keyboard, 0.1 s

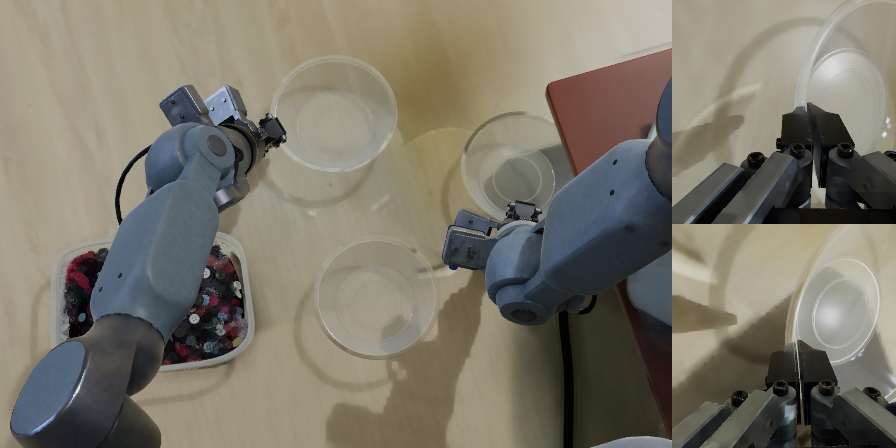R 234 1378 386, 10 89 45, 20 -46 86, 3. L -75 1380 511, 30 85 44, 78 -48 40, 3. Camera 1428, 0 96 27, 100 0 0

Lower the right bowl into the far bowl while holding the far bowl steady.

R> a2 r6 x3 L> a1 f1 s1 x3
